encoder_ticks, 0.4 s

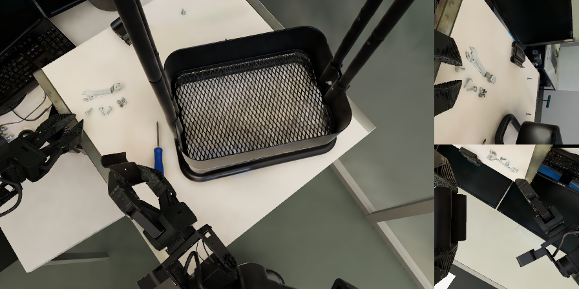R joints -15 -20 65 -129 113 12 36, 371 171 173, 75 67 0, -35 39 85, 70. L joints -29 91 -61 -109 73 -11 -7, 507 330 35, 78 -48 -40, -53 -85 -1, 22. Camera 226 -4 806, 29 1 -96, 2 -100 0
1880,1820,2789,579,3336,2187,2462,70,1718,3081,1360,809,2875,1926,1966,22

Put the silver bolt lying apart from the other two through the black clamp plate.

1906,1829,2789,589,3289,2227,2432,59,1719,3081,1358,809,2874,1925,1966,22
